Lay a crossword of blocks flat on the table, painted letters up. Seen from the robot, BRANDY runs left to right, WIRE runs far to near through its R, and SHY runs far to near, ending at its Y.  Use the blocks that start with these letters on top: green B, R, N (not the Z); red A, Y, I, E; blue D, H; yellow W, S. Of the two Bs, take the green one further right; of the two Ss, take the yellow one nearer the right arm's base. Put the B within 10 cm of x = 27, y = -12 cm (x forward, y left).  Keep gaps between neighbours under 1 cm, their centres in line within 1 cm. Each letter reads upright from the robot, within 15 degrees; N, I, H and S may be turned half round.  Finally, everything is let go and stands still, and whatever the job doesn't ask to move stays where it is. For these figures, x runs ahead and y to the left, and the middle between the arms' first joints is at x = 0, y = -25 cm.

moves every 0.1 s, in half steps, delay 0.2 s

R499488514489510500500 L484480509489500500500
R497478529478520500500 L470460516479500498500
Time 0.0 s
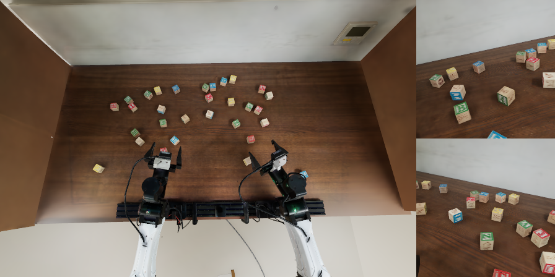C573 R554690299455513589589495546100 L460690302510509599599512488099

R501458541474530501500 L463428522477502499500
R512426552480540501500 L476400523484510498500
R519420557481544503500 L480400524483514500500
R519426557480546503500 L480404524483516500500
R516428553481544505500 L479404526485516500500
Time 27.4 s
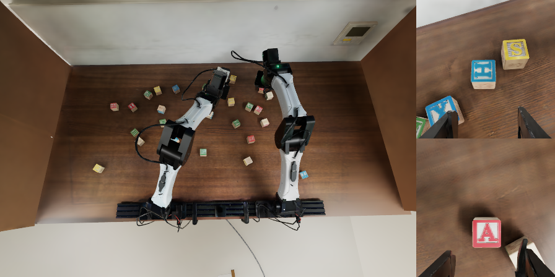C573 R571712384510592537597499475047 L517713384523564573595500469043

L508482514505502498500
L508482514505502498500
L506484511
L504490506
L501496503
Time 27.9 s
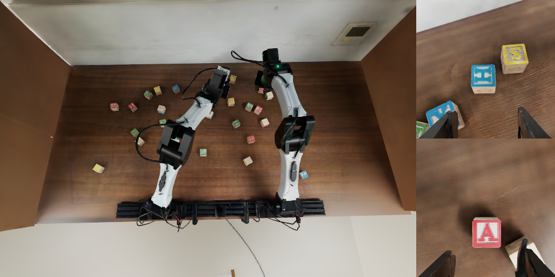C573 R571712384510592537597499475047 L518711386524563574595500469043

hold
hold
L506512528
L512524552500502500500
L508528544
L505540532
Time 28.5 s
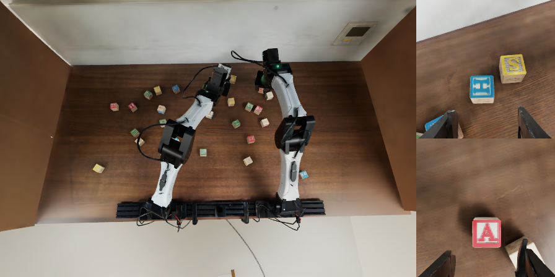C573 R571712384510592537597499475047 L520710389525561575595500468043

L507536526497504501500
L509530527
L505526515
L500516504
L501506498
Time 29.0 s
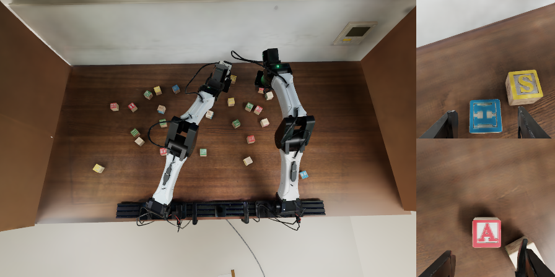C573 R571712384510592537597499475047 L521718397526562574594500467043

hold
hold
hold
hold
hold
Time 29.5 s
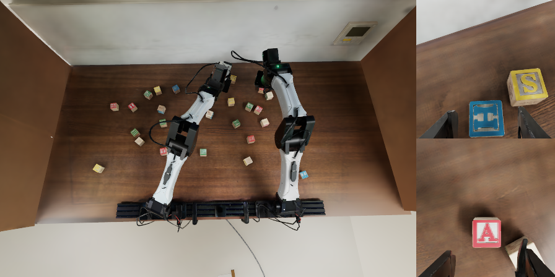C573 R571712384510592537597499475047 L521719398526562574594500466043

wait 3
L502508501
L502516501
L500520500
L500526500
L500532500
L499538497
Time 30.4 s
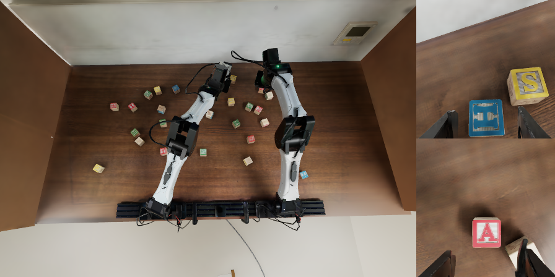C573 R571712384510592537597499475047 L521719398527562574594500466043

L500536496
L500534496
L499532497
L500532496
L500528496
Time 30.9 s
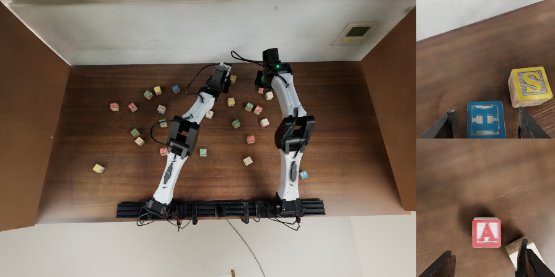C573 R571712384510592537597499475047 L521722398527562574594500466043

L500522496
L500518496
L500518496
L500518496
L498520495
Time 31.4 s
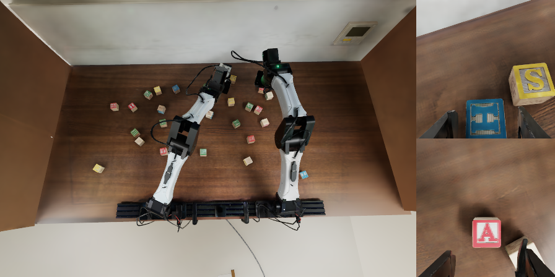C573 R571712384510592537597499475047 L521723398527562574594500466043

L497522492
L498518495
L499512497
hold
hold
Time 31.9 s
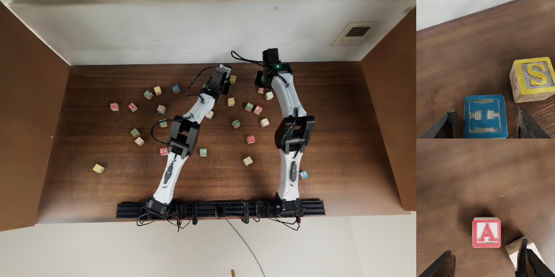C573 R571712384510592537597499475047 L521725398526562573594500466043

hold
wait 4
L500498500500500500460
L500496500501500498460
L500496500501500498473
L500498500500500500473
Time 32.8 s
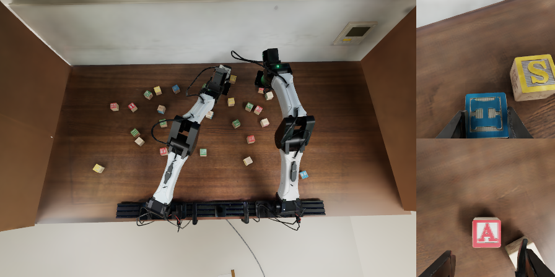C573 R571712384510592537597499475047 L521726398526563573594500466028

L500496500500500500473
L504480512505500498490
L509464525509500495490
L509436525508500497490
L507412520506500496490
L504400506508502497490
L506396496508506497490
L505394476505512498490
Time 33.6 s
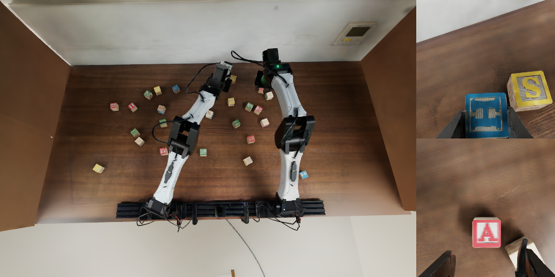C573 R571712384510592537597499475047 L522721399527562573594500466028

L506368468510516495490
L507354454515522495490
L508358441513526494490
L510390431512532496490
L513420423510534495490
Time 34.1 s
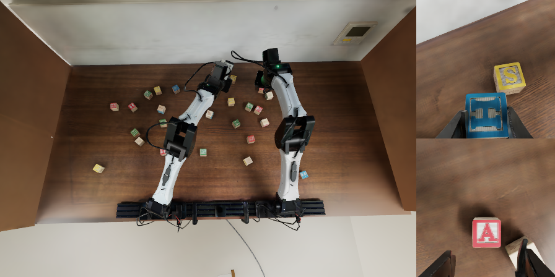C573 R571712384510592537597499475047 L522712392532565569591499458028

L513442417508536497490
L512450414508538497490
L514446415510538497490
L514438415510540495490
L516436416511540494490
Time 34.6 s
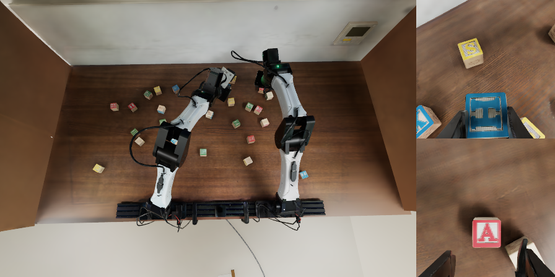C573 R571712384510592537597499475047 L523708375547565559579498439028

L516440416511540494490
L516448414511540494490
L516454414511540494490
L517458412511540494490
L517460412511540494490
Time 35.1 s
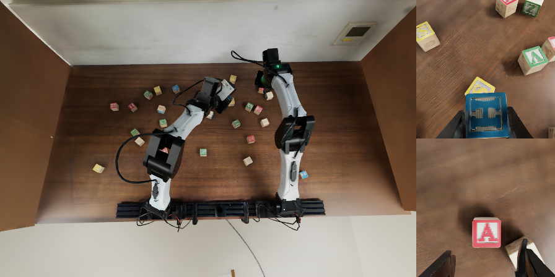C573 R571712384510592537597499475047 L524707358560565546563496423028

L517460412511540494490
L517462412511540494490
L519466409511540494490
L522472406509542493490
L521476403509542493490
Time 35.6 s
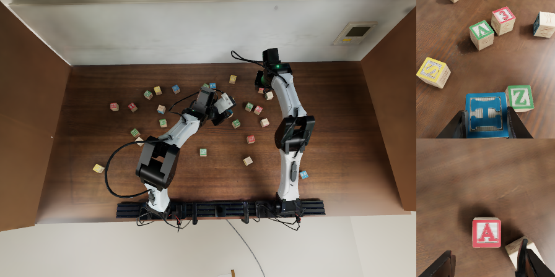C573 R571712384510592537597499475047 L523708343568565533547496412028

L520480405509542493490
L517480408507540494490
L517478419507536494490
L516476431507532492490
L514472454507522492490
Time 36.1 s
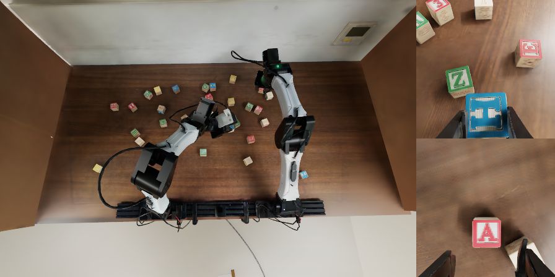C573 R571712384510592537597499475047 L525711325575565515524495403028

L512472459507520492490
L511472461507518494490
L510472459505518493490
L510472463505516493490
L509472467505514493490
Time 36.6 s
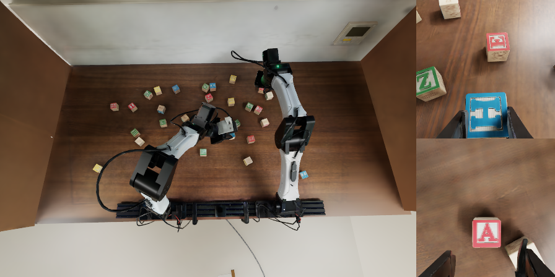C573 R571712384510592537597499475047 L526712319576564508514496401028

L511474468505512493490
L511474468504512495490
L511474468504512495490
L509470476505510493490
L507470481505508493490
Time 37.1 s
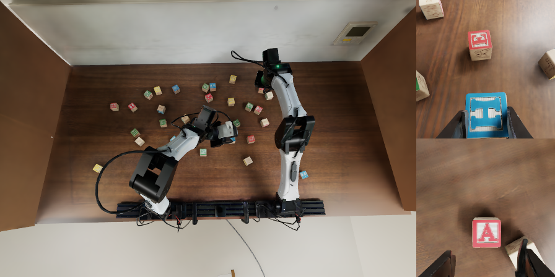C573 R571712384510592537597499475047 L526713315577564504509496400028

L508470486505506493490
L508470486504506495490
L507470488502506494490
L507468488504506495490
L507472492505504493490
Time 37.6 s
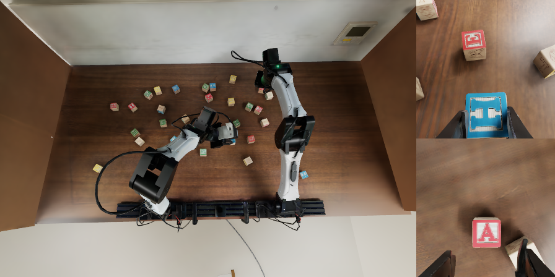C573 R571712384510592537597499475047 L526713313577564503507496400028

L506482496502504494490
L503494497
hold
hold
hold
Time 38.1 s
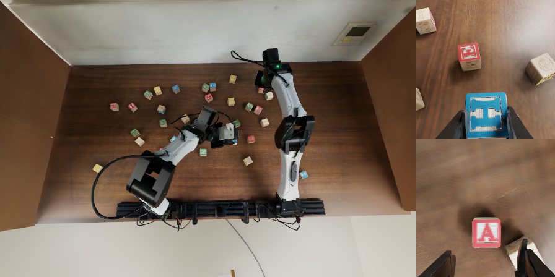C573 R571712384510592537597499475047 L527709312579561502504498400028

hold
R503514508 L499504502499498502490
R506526517 L501508503
R508544523 L501510503
R512564524 L501512503
R509564514 L501516503499496502490
R505550504 L501518503
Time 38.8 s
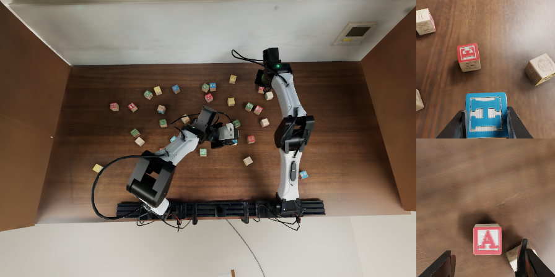C573 R572713386510592539597500475047 L527709312579561502504498400028

R502536501 L500524500499494504490
R499528502 L498528499496494505490
R500528500 L496530500496492505490
R499528502 L495532502496492505490
R500526500 L496536500493492506490
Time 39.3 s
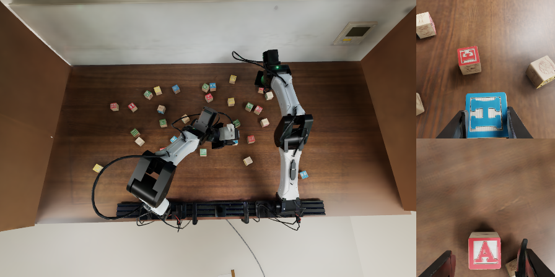C573 R573717387510592538597500474047 L529709312580560503504500400028

R500520500 L495536502493492506490
R499506502 L495540502495492507490
L495544502495492507490
R499508502 L494556500493492506490
R499516502 L494562500493492508490
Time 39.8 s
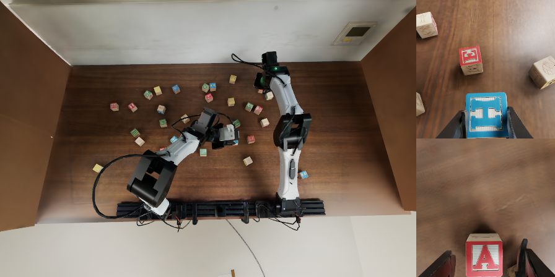C573 R573720387510593536597499475047 L529711312581559504505500400028

R501522498 L492562499493492508490
R502530490 L492556499493492508490
R501534486494502500500 L493548502493494508490
R501532487 L493548502493494508490
R500534485494500500500 L493546502495494507490
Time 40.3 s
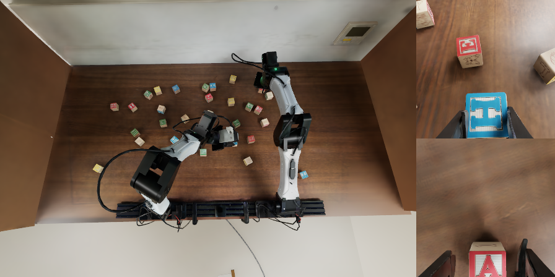C573 R573721389510591540597500475047 L529716312580559505506500400028

R501528487 L493544502496494505490
R501528487494502500500 L492546499495494507490
R500522489 L492544499493494506490
R500520489 L492536499493494506490
R500518489 L492530499495494507490
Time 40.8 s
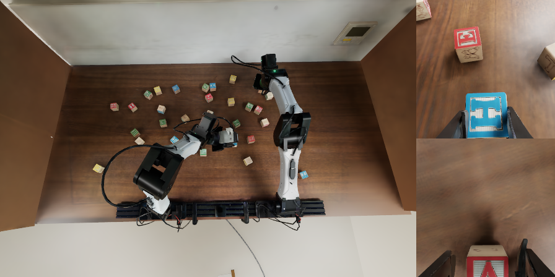C573 R573724389510591539597500475047 L529721313580559505506500400028

R502516490 L492528499495494507490
R500516489 L492528499495494507490
R500516489 L491526501495494507490
R500516489 L494524500496494505490
R500510494 L496516500497496503490
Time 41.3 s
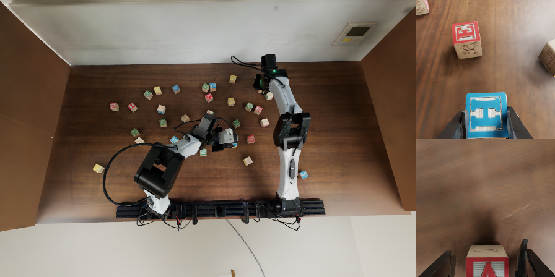C573 R573725388510592539597500475047 L528722312580560505507499400028

R501504496 L497508501
R500502500
hold
hold
hold
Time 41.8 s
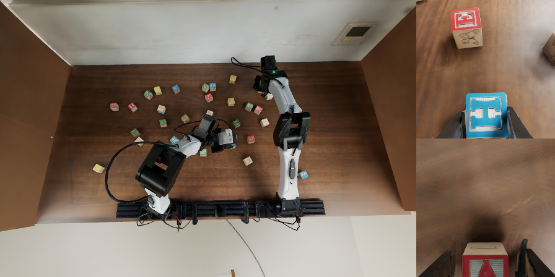C573 R573726388510592537597500475047 L528724312579562506509498400028

hold
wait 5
R500496500501500498460 L502498501500500500528
R500496500501498498460 L502498501500500500528
R500498500501498498472 L500498500500500500522
R498498499500498500472
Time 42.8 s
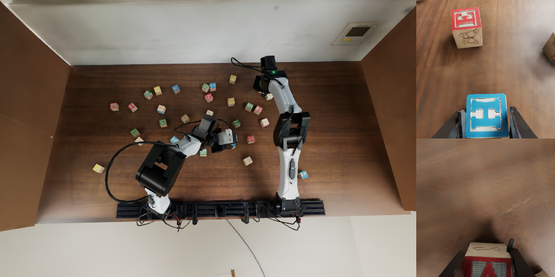C573 R573726388510592537597500474029 L528725312579562506509498400043

R498498499500498500472
hold
R499482508504500500490 L511482511504500495500
R497466518509500499490 L521464523507500492500
R499438519509500499490 L522438521507500492500
R499410519509500499490 L516418515507502494500
R496402511511498500490 L505426515504492500491
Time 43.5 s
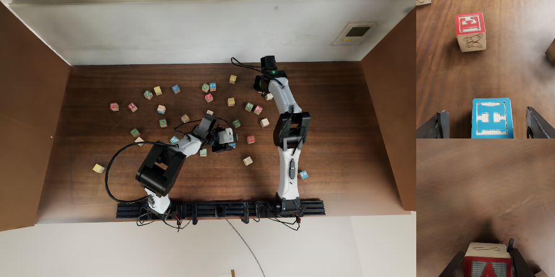C573 R573725387511592537597499474029 L529722315579561507510498400054

R490412503510496502490 L501426530509484499491
R486424482504494500490 L488442553508476501495
R482406476508492501490 L474456565507472505500
R473392464512490503490 L466462577506468507500
R466388450512488503490 L459462589505466509500
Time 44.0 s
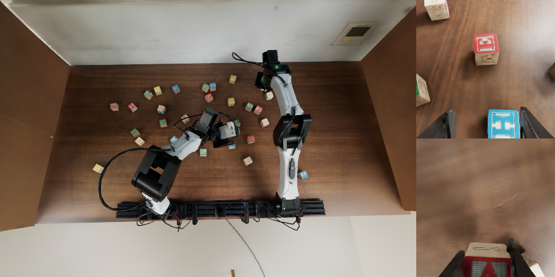C573 R573718386511593535597498474029 L529715317577563510515496401046

R458408443512486503490 L456468590503466508500
R455434435510486502490 L457478588503468508500
R455454429506486502490 L456494586501468509500
R458462428504486501490 L455504583496466511500
R459462430506486502490 L453504582496466511500
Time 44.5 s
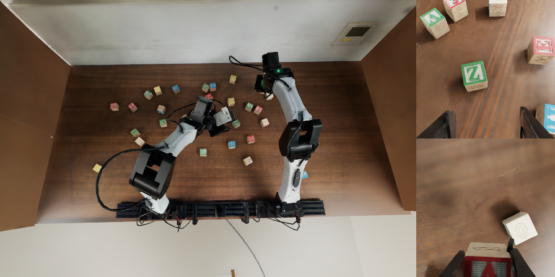C573 R568707374509592537598498480029 L521710332571566525534498406046

R459462430507486503490 L452498584498466510500
R459468430509486504490 L451496586498466510500
R459476428507484503490 L452498584496466509500
R459486428505484504490 L452500584496466509500
R459494428505486504490 L450500584496466509500
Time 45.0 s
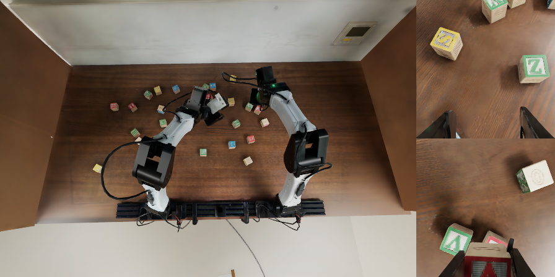C573 R562708359507593536599497488029 L514711347561572535552497415046

R459500428505486504490 L447500585496466511500
R459504428505486504490 L447500585496466511500
R471494454507490505490 L461498560499474508500
R483482478507494505490 L461498560500474506500
R490472498509498506490 L457500565497472507500
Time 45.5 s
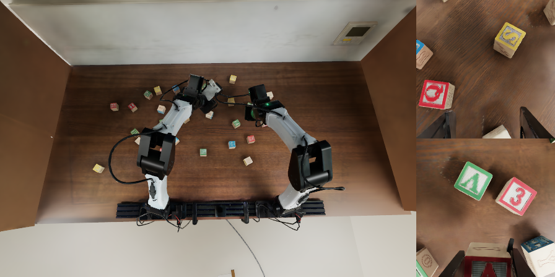C573 R555714342504593535600497497029 L505711363548577542568497427046

R491470501509498506490 L465500555498478506500
R491470501507498505490 L462502554498476506500
R491470501507498505490 L463500550497478507500
R491476501507498505490 L465498555500478506500
R492486499 L469500541500482504500
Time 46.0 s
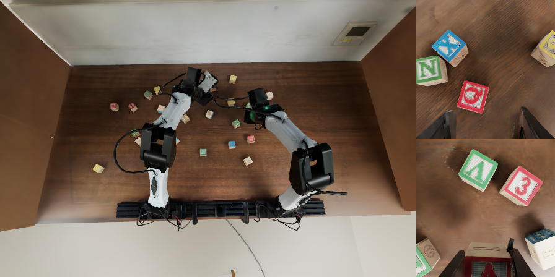C573 R555713342503593537600497497029 L501711370541580544576497435046

R494496498 L471500536500484504500
R496502499 L472500532498486506500
R498504499 L474500533500486504500
L475500531500486504500
L476502527500488504500
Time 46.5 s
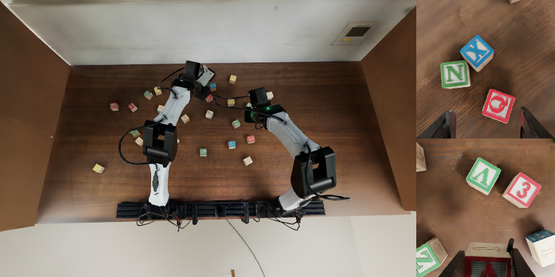C573 R554710342501592539600499498029 L498711377536581546581497441046

L476502529500488504500
L476502527500488504500
L477502525500488504500
L479502520502490505500
L482502514503492503500
